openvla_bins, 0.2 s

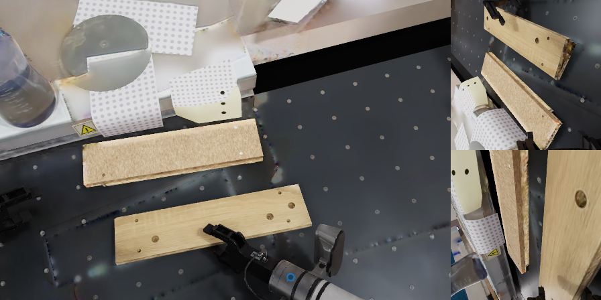R -23 167 718, -79 -29 54, 10 81 58, 48. L -335 95 657, 57 -21 80, -50 69 53, 61. Camera 781, 0 -39 -92

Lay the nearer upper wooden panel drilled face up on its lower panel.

129 131 130 123 129 127 204 128 128 128 128 128 128 253
